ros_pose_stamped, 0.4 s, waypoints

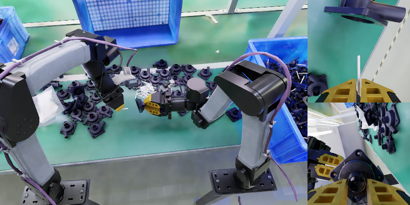R 261 -5 121, 9 99 -7, -19 -5 -98, 17. L 235 92 153, -32 -32 -89, -76 -48 44, 1. Camera -126 -2 719, 55 -4 -84, -7 -100 0
right_pose: {position: {x: 0.2614, y: -0.0046, z: 0.1208}, orientation: {x: -0.724, y: 0.100, z: 0.033, w: 0.682}}
right_gripper: {position: 0.0169}
left_pose: {position: {x: 0.2352, y: 0.0921, z: 0.1535}, orientation: {x: 0.857, y: -0.461, z: -0.067, w: 0.221}}
left_gripper: {position: 0.0015}

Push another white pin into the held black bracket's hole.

right_pose: {position: {x: 0.2567, y: -0.0003, z: 0.1311}, orientation: {x: -0.723, y: 0.091, z: 0.035, w: 0.684}}
right_gripper: {position: 0.0000}
left_pose: {position: {x: 0.2391, y: 0.0828, z: 0.1477}, orientation: {x: 0.856, y: -0.459, z: -0.075, w: 0.227}}
left_gripper: {position: 0.0000}
